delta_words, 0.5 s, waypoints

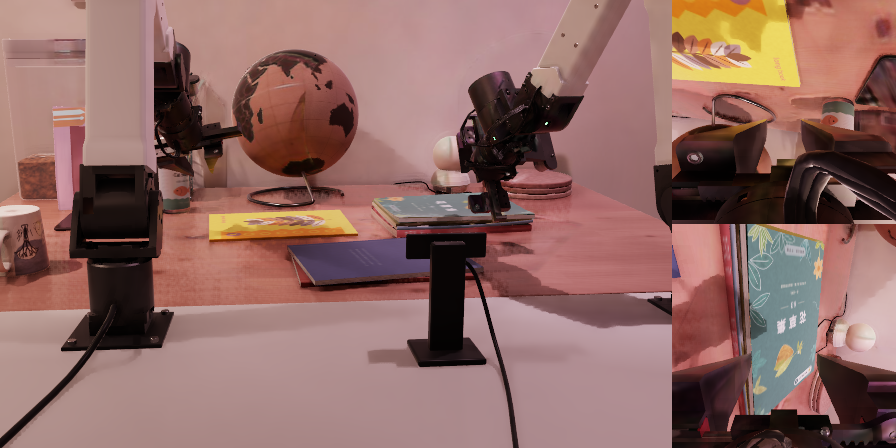R 209 217 1137, -15 56 81, -12 -83 55, 60. L -218 194 1173, 13 69 71, -99 17 1, 30. Camera 296, 0 24 97, 100 0 0

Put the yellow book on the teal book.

R left 28 up 14 near 6 tipaway 1 ccw 15 tipright 17 close 6 L right 1 down 3 tipaway 0 close 1
